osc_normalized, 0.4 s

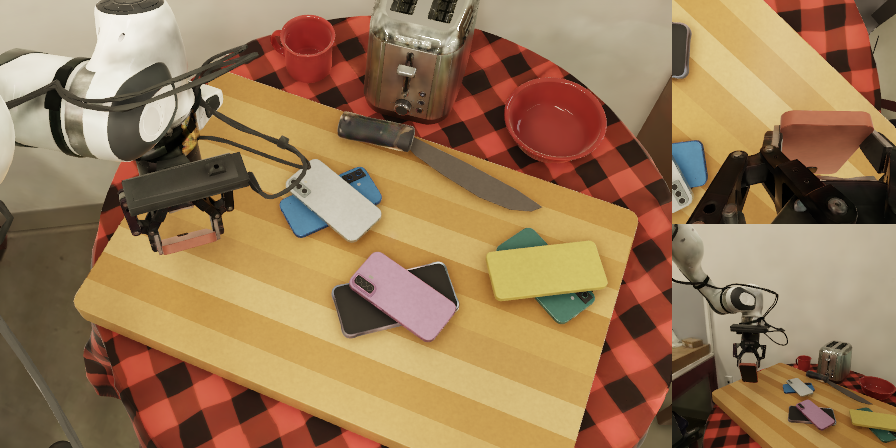R 467 250 185, -26 -18 -95, -71 70 6, 71. Camera 98 -146 1146, 43 21 -88, 44 -90 0

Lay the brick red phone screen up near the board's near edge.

[-0.110, 0.013, 0.042, -0.263, 0.443, -0.435, 0.29]
